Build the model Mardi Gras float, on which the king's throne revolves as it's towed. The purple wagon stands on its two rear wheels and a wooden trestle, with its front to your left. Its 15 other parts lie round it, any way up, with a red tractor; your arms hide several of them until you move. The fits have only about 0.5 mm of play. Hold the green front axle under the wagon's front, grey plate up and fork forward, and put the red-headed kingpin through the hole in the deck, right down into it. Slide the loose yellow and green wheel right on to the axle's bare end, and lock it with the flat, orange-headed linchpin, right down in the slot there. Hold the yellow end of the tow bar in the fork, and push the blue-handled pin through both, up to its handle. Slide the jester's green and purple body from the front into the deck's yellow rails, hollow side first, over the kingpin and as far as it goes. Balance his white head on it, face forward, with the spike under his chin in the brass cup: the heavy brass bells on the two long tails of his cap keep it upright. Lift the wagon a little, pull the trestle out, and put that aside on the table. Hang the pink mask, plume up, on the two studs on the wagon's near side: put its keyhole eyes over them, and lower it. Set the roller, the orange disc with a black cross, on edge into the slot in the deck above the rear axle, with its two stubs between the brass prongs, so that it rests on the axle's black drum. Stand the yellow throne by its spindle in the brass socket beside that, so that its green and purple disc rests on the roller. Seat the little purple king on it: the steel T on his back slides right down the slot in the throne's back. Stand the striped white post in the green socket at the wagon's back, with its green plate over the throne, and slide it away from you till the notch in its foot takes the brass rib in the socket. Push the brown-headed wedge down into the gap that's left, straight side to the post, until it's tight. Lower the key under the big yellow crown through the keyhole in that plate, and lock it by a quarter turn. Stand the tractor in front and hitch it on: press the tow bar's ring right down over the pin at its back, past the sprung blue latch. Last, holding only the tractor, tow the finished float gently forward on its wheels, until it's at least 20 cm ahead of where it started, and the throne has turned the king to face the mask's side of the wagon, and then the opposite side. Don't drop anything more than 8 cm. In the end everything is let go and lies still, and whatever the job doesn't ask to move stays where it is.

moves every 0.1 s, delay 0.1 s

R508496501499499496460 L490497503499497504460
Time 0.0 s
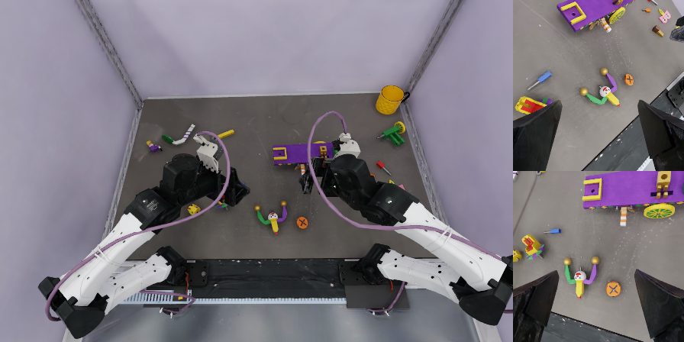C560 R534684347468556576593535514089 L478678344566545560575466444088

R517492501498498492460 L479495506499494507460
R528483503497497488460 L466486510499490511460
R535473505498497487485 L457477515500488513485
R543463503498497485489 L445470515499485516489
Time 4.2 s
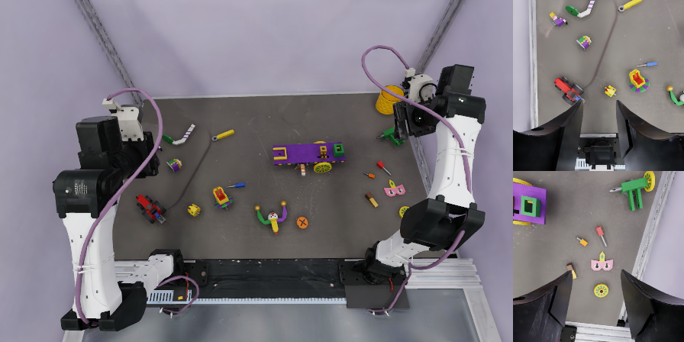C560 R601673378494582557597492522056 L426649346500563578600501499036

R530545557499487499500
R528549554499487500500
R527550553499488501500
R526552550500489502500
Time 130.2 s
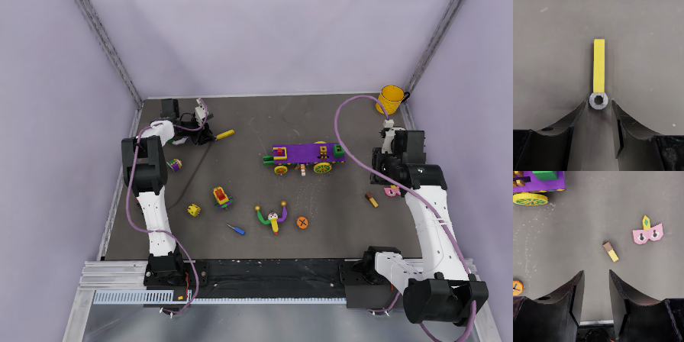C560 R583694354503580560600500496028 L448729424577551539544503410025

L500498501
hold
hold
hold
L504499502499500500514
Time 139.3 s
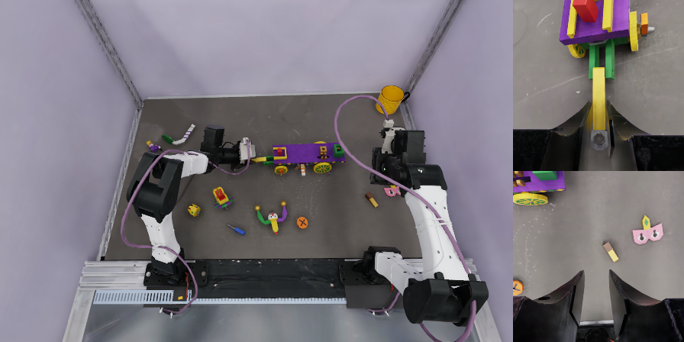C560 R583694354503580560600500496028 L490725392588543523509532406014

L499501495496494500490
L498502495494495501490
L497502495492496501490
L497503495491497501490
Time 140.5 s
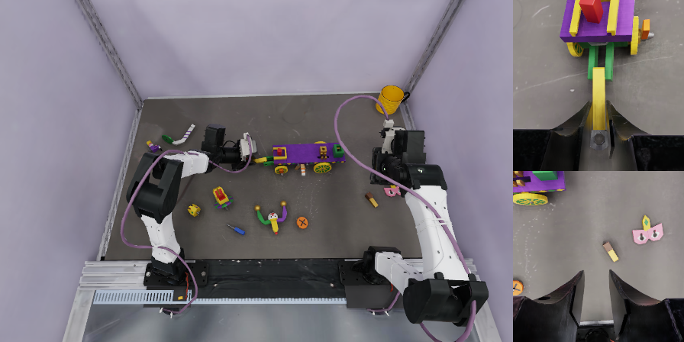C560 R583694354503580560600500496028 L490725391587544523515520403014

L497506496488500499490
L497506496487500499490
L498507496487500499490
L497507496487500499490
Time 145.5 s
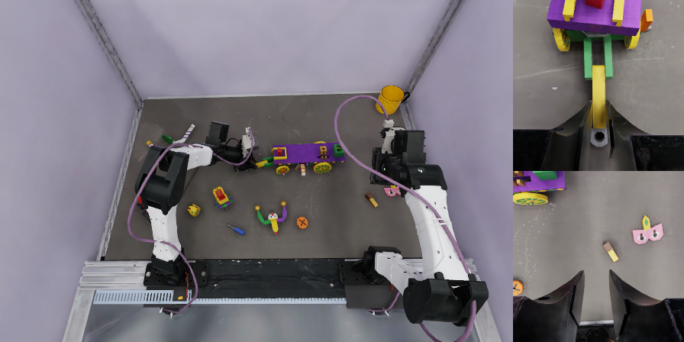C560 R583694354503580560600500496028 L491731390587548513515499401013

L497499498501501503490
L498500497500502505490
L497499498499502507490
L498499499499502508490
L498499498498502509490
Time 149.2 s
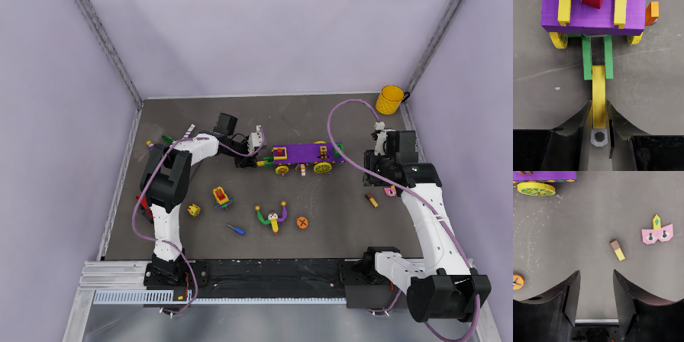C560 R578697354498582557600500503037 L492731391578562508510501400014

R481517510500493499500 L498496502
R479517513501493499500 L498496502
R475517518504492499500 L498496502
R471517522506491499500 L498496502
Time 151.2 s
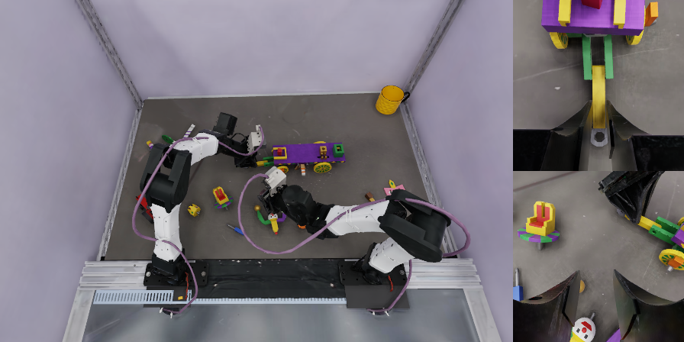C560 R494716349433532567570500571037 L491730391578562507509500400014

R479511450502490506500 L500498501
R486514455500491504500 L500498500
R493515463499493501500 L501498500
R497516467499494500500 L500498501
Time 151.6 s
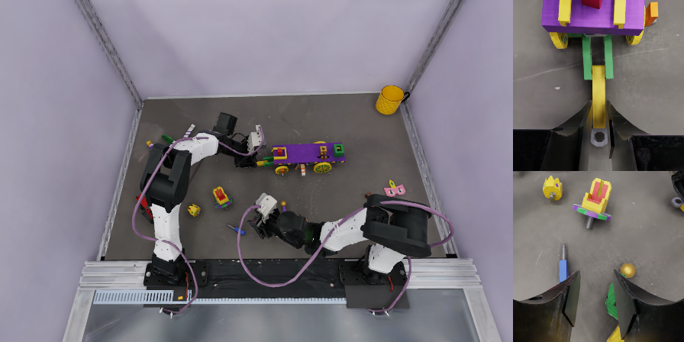C560 R487722332423531555558500581037 L491730391578562507509500400014

R499514473499495499500
R500513476499495499500
R500511482499496499500
R498509485499497500500
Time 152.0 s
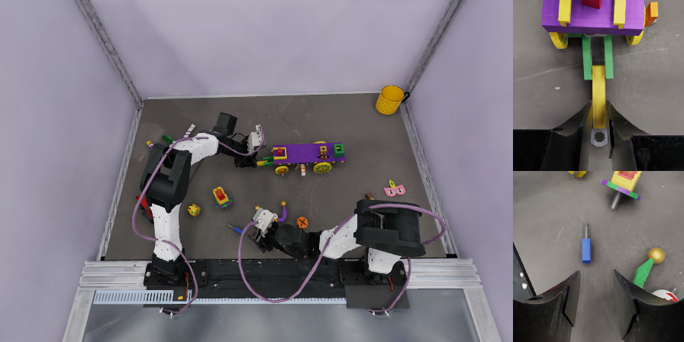C560 R486728322420535548551499586037 L491730391578562507509500400014

R496508494
R494508501500500501500
R495504503
R494498503
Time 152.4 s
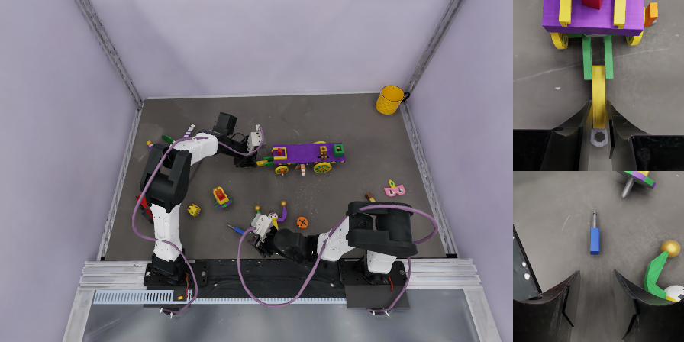C560 R486732320420538546549498587037 L491730391578562507509500400014

R493491502500501504500
R493489503500501505500
R493490503500501505500
R493490502500501504500
R494490502500501504500
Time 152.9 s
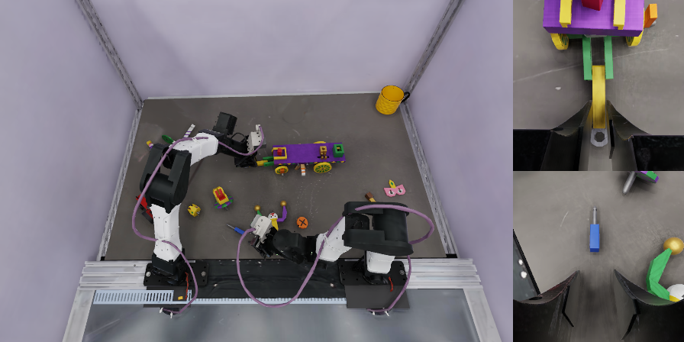C560 R486733320420538546549498587037 L491730391578562507509500400014

R495492502500501503500
R498495501
R499497501
R500497501
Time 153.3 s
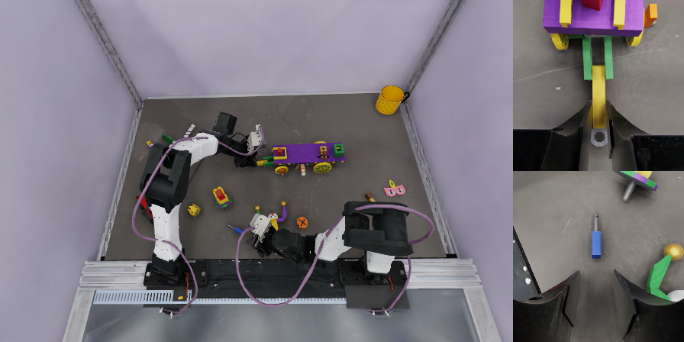C560 R485732320419536546549499587037 L491730391578562507509500400014

R500497501
R500498501
R500498501
R500498501
R500498501
R500498501
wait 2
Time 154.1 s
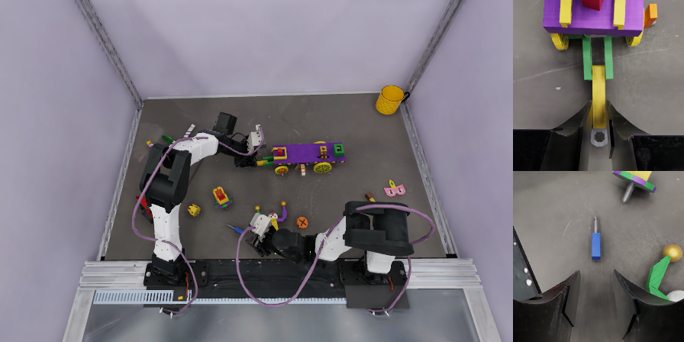C560 R485731320419536547550499587037 L491730391578562507509500400014

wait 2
R502508499496499491500
R504514499491499482500
R496507502491499484500
R492503503492499488500
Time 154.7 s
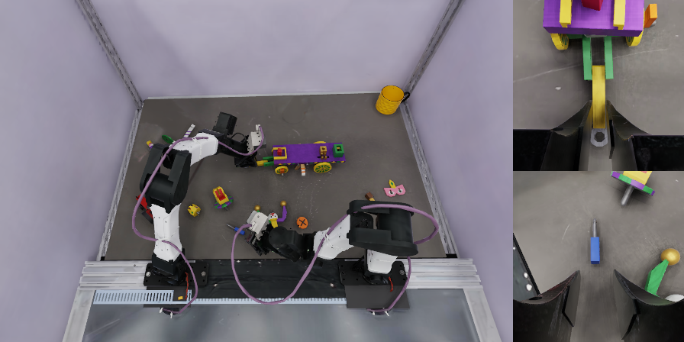C560 R483729322421539547551499586037 L491730391578562507509500400014

R492510502495498492500
R492515501497497494500
R492520502497497495500
R492525502497497494500
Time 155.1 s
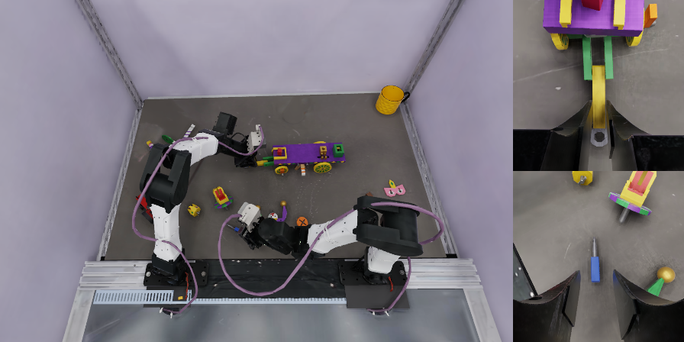C560 R478725325422541547552501585037 L491730391578562507509500400014

R494527501498497494500
R495525500498497494500
R497520499498497496500
R498515498499497497500
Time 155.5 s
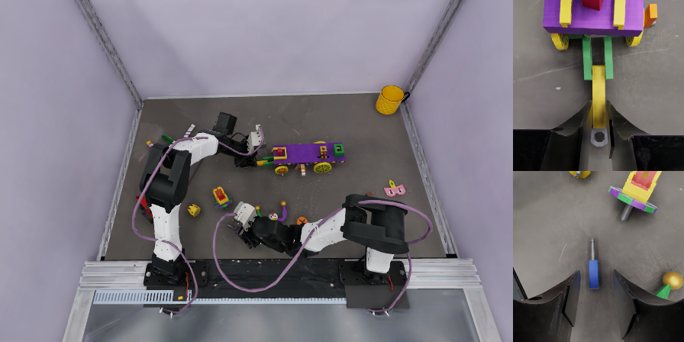C560 R476730326424545547552500585037 L491730391578562507509500400014

R499511497499497497500
R499511496499497497500
R500512496499497497500
R500512496499497497500
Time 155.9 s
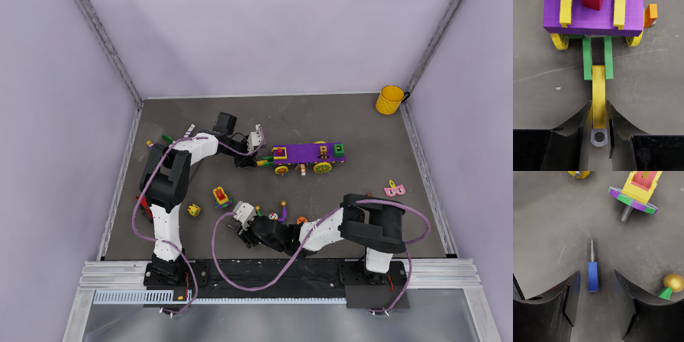C560 R476730327424545547552501585037 L491730391578562507509500400014

R501512496499498497500
R501508497
R501503499
hold
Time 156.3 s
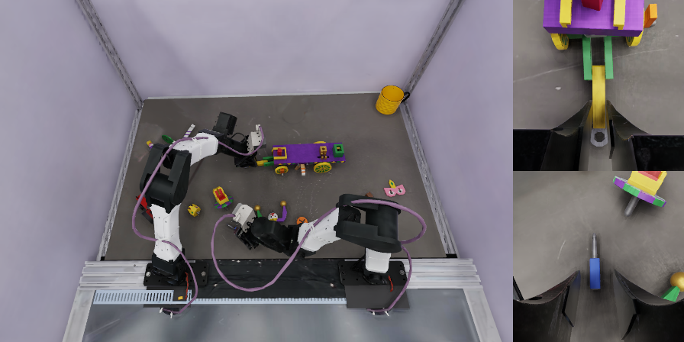C560 R476733326424547545551501586037 L491730391578562507509500400014

hold
hold
R500500500501500500462
R501500500501500500462
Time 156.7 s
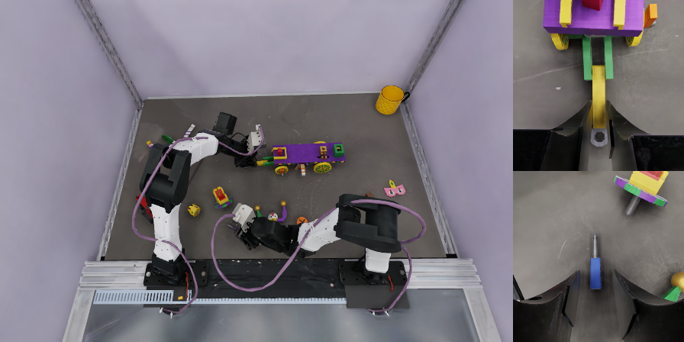C560 R476733326424547544551501586037 L491730391578562507509500400014

R501500500500500500475
R501501500500500499490
R502502500500500499490
R502503499500500498490
R503500499
R503498499
R504495500
R504491501
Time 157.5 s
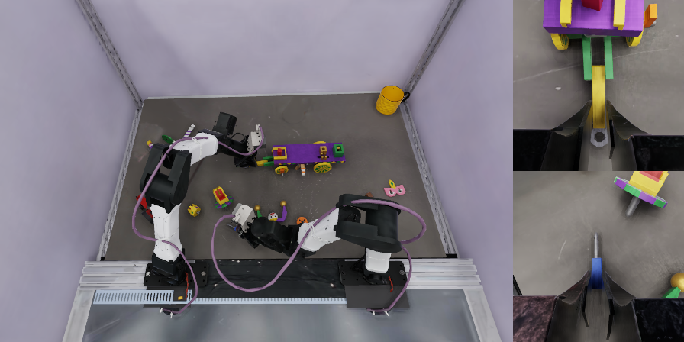C560 R476733326424547544551500586011 L491730391578562507509500400014

R505487504499503499490
R506483506499504500490
R506480509500506501490
R507479513500509502490
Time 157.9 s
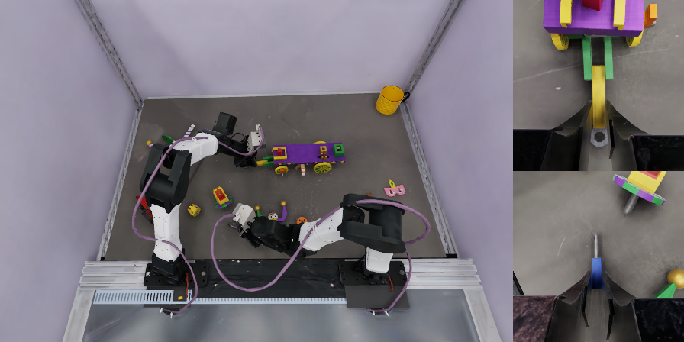C560 R477732326425549544551500586011 L491730391578562507509500400014

R508479516500511503490
R509479518500513504490
R511478521500514505490
R512477522500516505490
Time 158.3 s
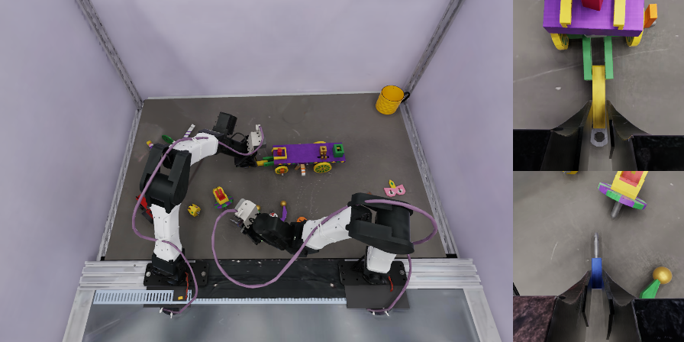C560 R479728328427547549556499583011 L491730391578562507509500400014

R514477524500517506490
R516478525499518506490
R517479528500520507490
R519480529500521507490
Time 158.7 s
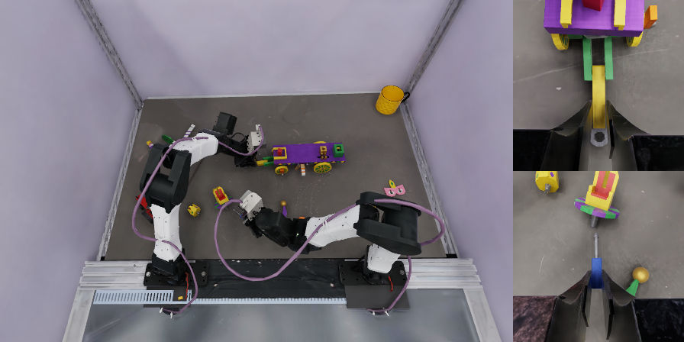C560 R481724333431544557564501577011 L491730391578562508509501400014

R521482531500522509490
R522482532500523510490
R524484536501525511490
R526485537502527513490
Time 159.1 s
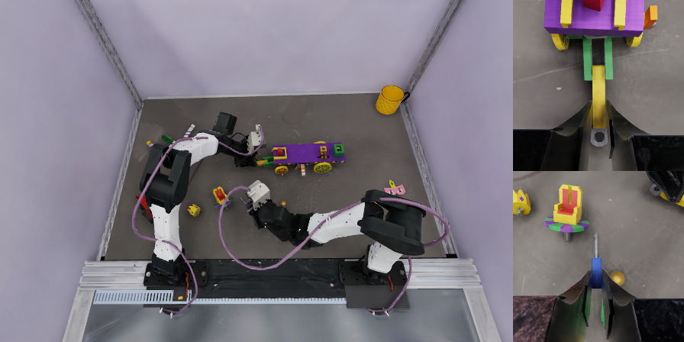C560 R486721342440540570577505563011 L491730391578562508509501400014

R526488537503527514490
R528493536503527514490
R528501534502525512490
R527508531502524510490
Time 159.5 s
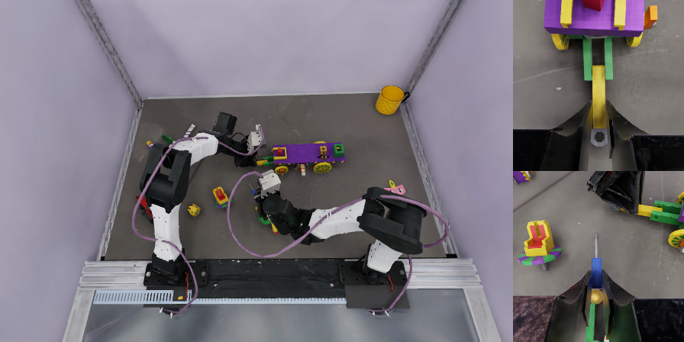C560 R491717353453532583588512545011 L491730391578562508509501400014

R525512527502521509490
R524513524502519508490
R522514521501517507490
R520513520501516507490
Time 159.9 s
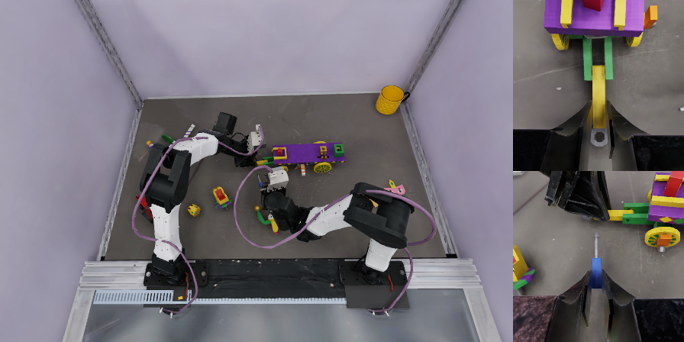C560 R497721361466528590594517530011 L491730391578562508509501400014

R517513517501514506490
R515515515501512505490
R512513514501509503490
R509511514500507502490
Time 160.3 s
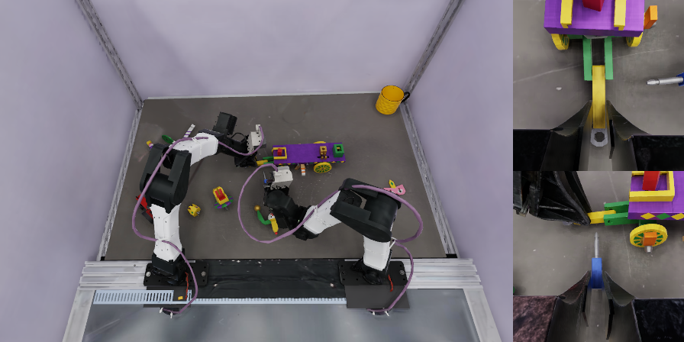C560 R500726365475526593596519521011 L491730391578562508509501400014

R508508515500505501490
R506507515500505501490
R503503512500504502490
R499501507
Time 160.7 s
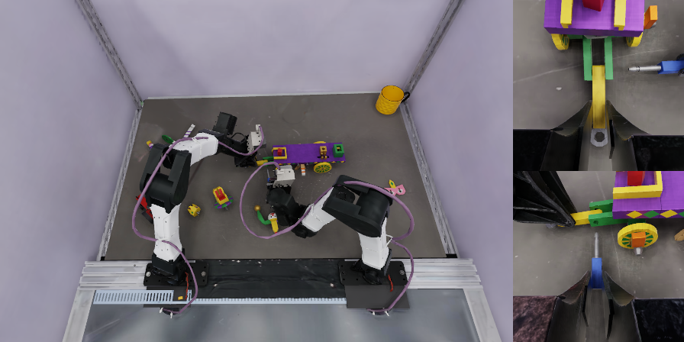C560 R503730369479527594597519516011 L491730391578562508509501400014

R498498503
R498497503
R498498503
R498498503
R499498502
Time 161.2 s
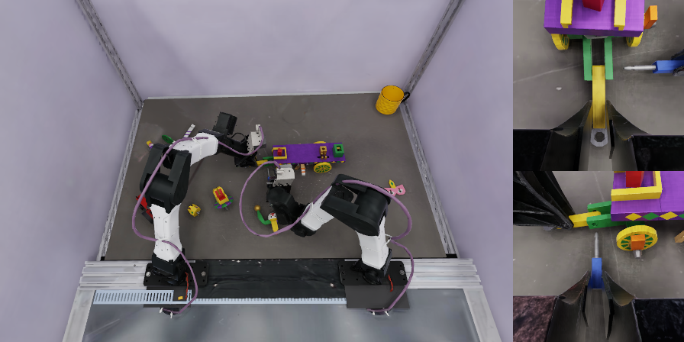C560 R502730370480526594597519516011 L491730391578562508509501400014

hold
R502502500
R502502500
R502502500
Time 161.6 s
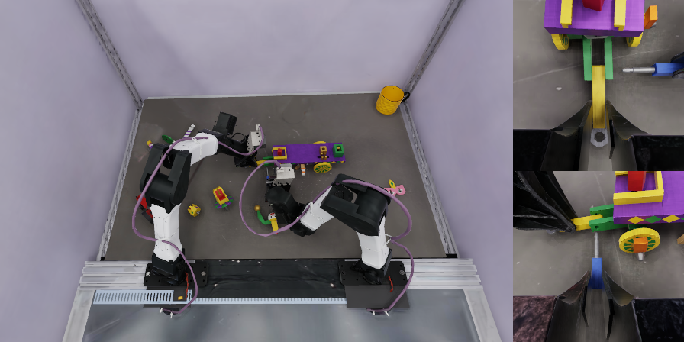C560 R502729370480526594597521515011 L491730391578562508509501400014

R502502500
R502502500
R501502500
hold
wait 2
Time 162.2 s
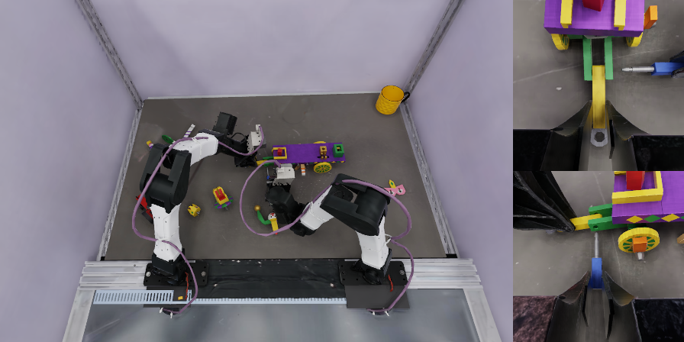C560 R502729371480526594597521515011 L491730391578562508509501400014

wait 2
L499498500
L498496500
L499496500
L499496500
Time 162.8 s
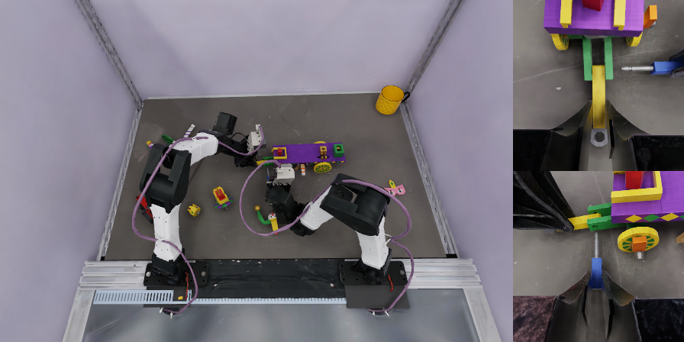C560 R502730371480527594597521514011 L491730391578562507509500400014

L499497500
L499497500
L499497500
L499497500
L499497500
hold
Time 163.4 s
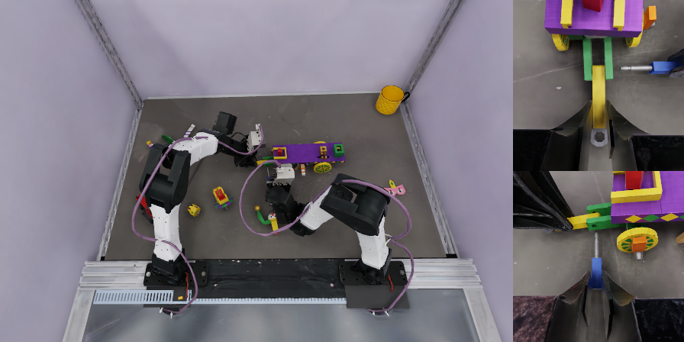C560 R502730371480526594597521514011 L491729391578562507509500400014

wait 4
L500501501
L500500502
L500500502
L500501502
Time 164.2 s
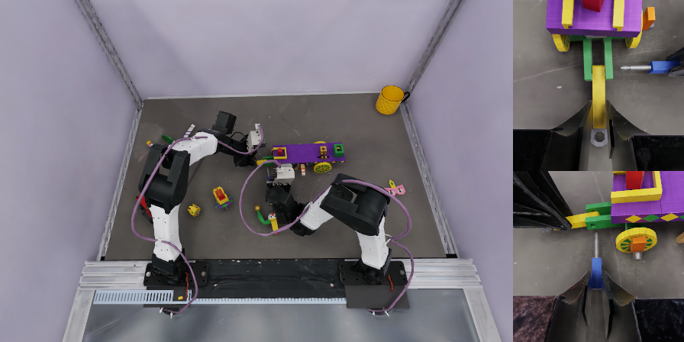C560 R502730371480526594597521514011 L491728391578562508509500400014

L500502501
L499503500
L499503500
L499503500
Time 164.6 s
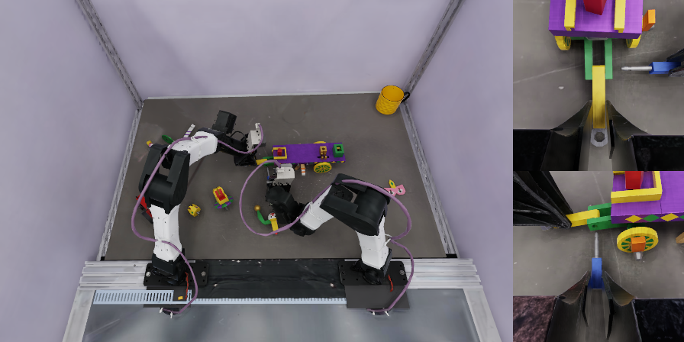C560 R502730371480526594597521514011 L491728392578562508509501400014

L499503500
L500503500
L500502500
L500502500
L500503500
L500502500
L500502500
L500502500
L500502500
L500502500
L501502500
L500502500
L500502499
L500502500
L500502500
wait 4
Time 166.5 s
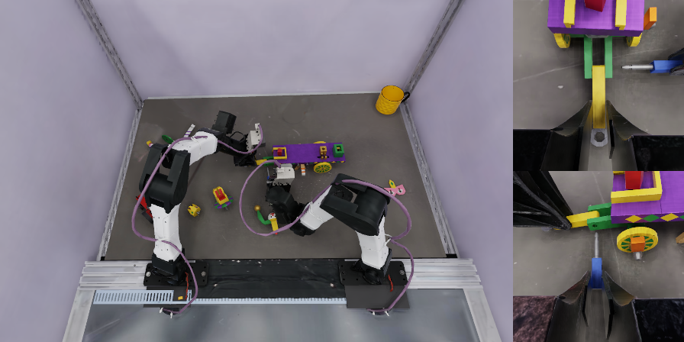C560 R502730371480526594597521514011 L491729392578562507509500400014

R502505499495500497490
R504511498490500494490
R502508500488501495490
R501501501488501497490
R498488504492501502490
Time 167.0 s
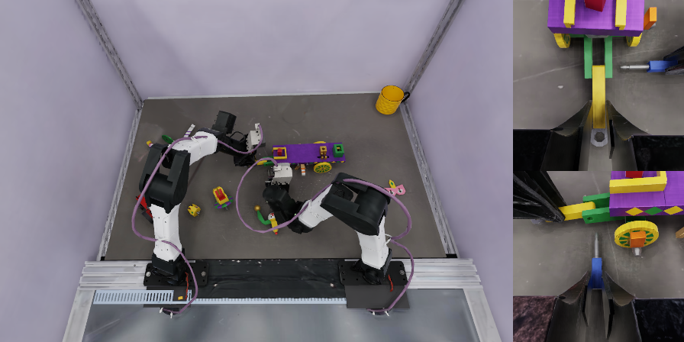C560 R503733371483533593598516512011 L491729392578562507509500400014

R496481505495500505490
R496484503497500505490
R497489501498499504490
R498493499498499503490
